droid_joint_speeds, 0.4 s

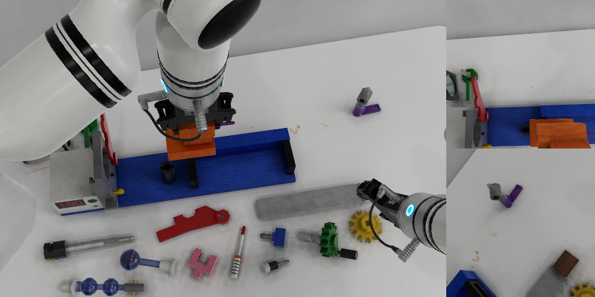R joints 10 109 62 120 10 -91 -87, 330 -201 115, 46 -1 -89, -68 -65 -35, 38. L joints -85 -99 -67 -67 124 -101 -60, 424 42 246, 25 0 -97, 1 -100 0, 44. Camera 110 55 785, 45 -7 -89, -15 -99 0

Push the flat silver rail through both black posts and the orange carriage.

[0.46, 0.16, 0.33, -0.57, 0.19, -0.20, 0.50, 0.40, 0.00, 0.00, 0.00, 0.00, 0.00, 0.00, 0.00, 1.00]
